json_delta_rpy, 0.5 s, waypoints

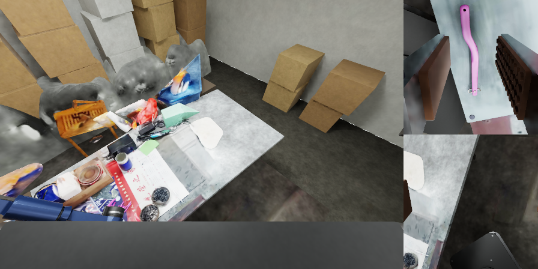R 249 -508 739, 57 -1 -82, -51 -79 -34, 75. L 101 325 62, 0 0 -100, 91 41 0, 30. Base. Camera 23 1 1049, 63 0 -78, 0 -100 0

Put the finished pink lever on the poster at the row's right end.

{"right": {"position": {"x": -0.2, "y": -0.1, "z": -0.1}, "rotation": {"roll": 0.0, "pitch": 0.1, "yaw": -0.1}}, "left": {"position": {"x": 7.3, "y": -10.2, "z": -11.4}, "rotation": {"roll": 0.2, "pitch": -0.1, "yaw": 0.6}, "grip": 0.33}}
